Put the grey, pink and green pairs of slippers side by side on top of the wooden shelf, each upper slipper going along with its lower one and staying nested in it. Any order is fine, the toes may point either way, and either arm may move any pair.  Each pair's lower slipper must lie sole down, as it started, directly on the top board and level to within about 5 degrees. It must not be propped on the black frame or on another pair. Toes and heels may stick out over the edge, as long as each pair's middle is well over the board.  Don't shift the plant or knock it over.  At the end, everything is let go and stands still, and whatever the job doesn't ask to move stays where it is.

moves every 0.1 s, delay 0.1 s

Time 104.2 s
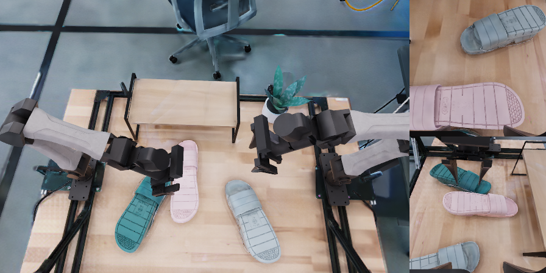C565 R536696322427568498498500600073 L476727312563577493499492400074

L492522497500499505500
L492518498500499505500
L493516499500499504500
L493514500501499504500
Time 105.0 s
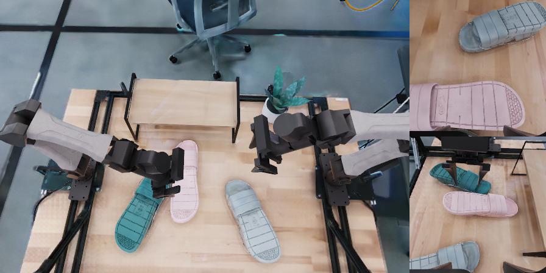C565 R536696322427568498498500600073 L475731311562578493500492400074

L495509501500499503500
L497504501
hold
hold
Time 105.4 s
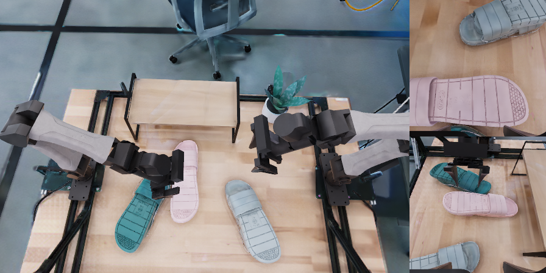C565 R536696322427568498498500600073 L474733311560580494501492400074

hold
L511507500
L520513501
L527515500
L529508500500501497500
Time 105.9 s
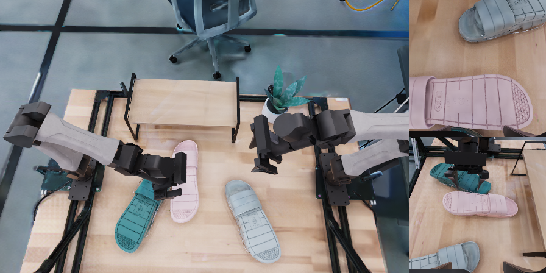C565 R536696322427568498498500600073 L475740311555583495502493400074

L531498499499501494500
L527495498499502492500
L521497498499502493500
L515499499499502495500
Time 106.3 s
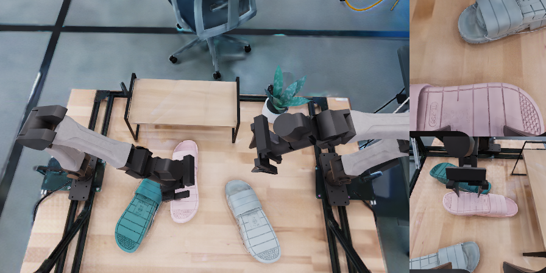C565 R536696322427568498498500600073 L480742311557582496502493400074

L512501500499501496500
L509504500499501497500
L508505500
L505507500
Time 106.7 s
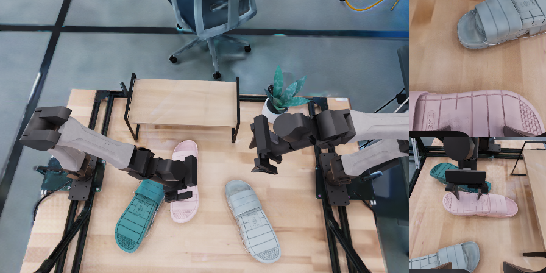C565 R536696322427568498498500600073 L483743311559580495502493400074

L503505501
L502504501
L501503501
L501503501
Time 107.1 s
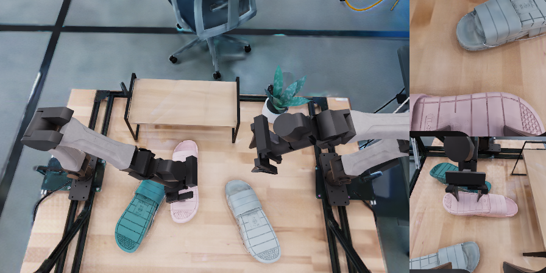C565 R536696322427568498498500600073 L484744311560580495501493400074

L501503501
L500504501
L500503501
L500503501
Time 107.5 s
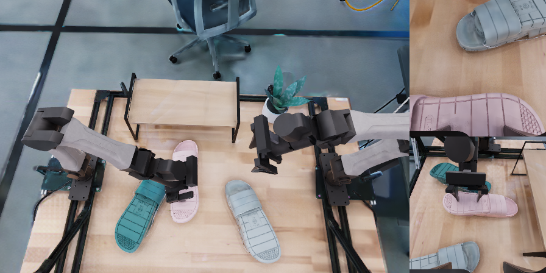C565 R536696322427568498498500600073 L484744311561579494501492400074

L499502501
L499502501
L499502501
L499501501
